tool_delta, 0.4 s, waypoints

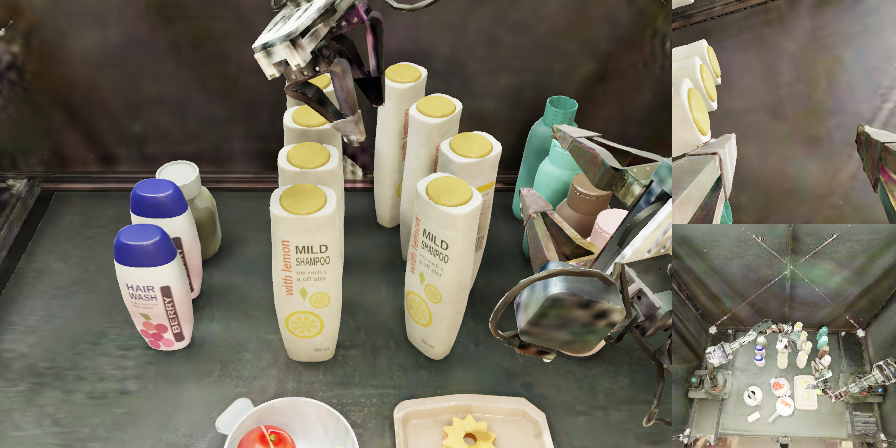R 156 294 394, -44 -11 89, 24 -97 -1, 52. L 24 303 495, 50 85 -18, 37 -2 93, 51. Camera 577, 0 66 75, 100 1 0

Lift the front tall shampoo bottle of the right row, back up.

R500500500500500500499 L493496526503506502501
